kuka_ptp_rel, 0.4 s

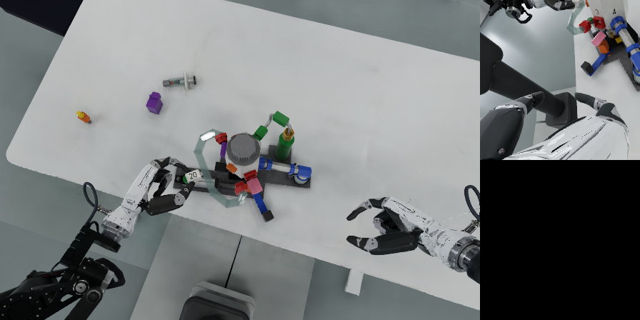R joints 92 -56 -32 90 -15 24 -3, 346 -173 179, -39 78 -49, 84 9 -53, 37, tips -1 99 197, -1 167 206, -11 117 143, -31 122 144, -48 129 144. L joints 10 22 -45 -115 94 40 23, 337 134 128, 59 -79 -18, 80 60 -2, 17, tips 26 107 197, 28 156 205, 31 119 145, 50 121 142, 66 128 140. Camera 241 -21 760, 25 12 -96, 36 -93 -2

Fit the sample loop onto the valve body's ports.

R: GRIP(43.8)
L: PTP_REL {A1 2.21, A2 -5.51, A3 -4.13, A4 0.91, A5 4.17, A6 -4.87, A7 0.82}
L: GRIP(0.0)
